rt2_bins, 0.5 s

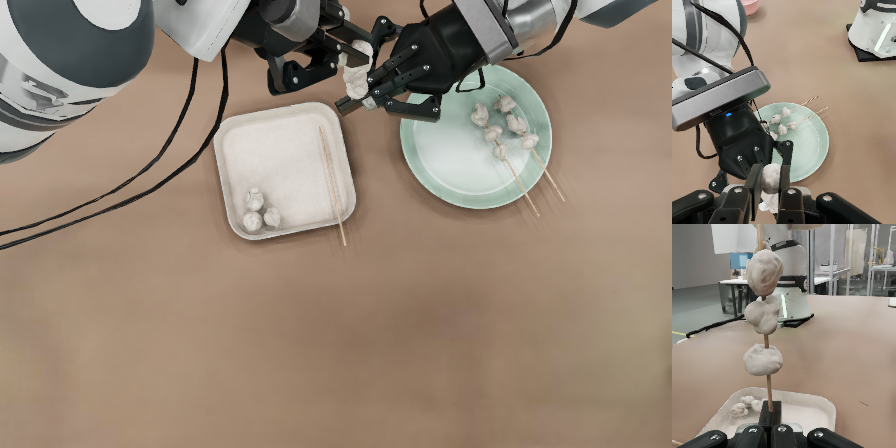R 276 -53 99, -47 86 -21, 88 48 -1, 2. L 275 -47 250, -2 -71 -71, -100 5 -2, 16. Camera 1 -1 858, 19 -5 -98, 0 -100 5

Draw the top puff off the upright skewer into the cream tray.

0 128 127 129 128 128 128 255 104 173 49 146 127 118 243
